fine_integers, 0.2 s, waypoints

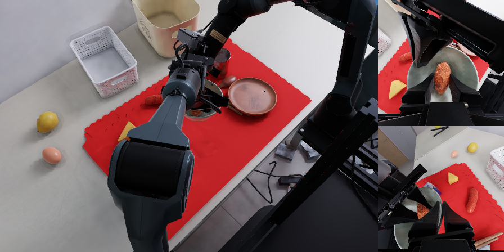R 306 -39 150, -7 79 -61, 90 -21 -37, 7. L 248 -26 134, 22 -33 -92, -83 -56 0, 35. Camera -90 299 785, 39 -34 -85, -67 -75 0
30642,-3893,15031,-19086,-12612,-5316,713,24773,-2636,13376,25598,-13632,5349,3544

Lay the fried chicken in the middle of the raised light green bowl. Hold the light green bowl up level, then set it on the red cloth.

30678,-3857,14979,-19078,-12640,-5355,0,24778,-2693,13317,25579,-13580,5362,2238
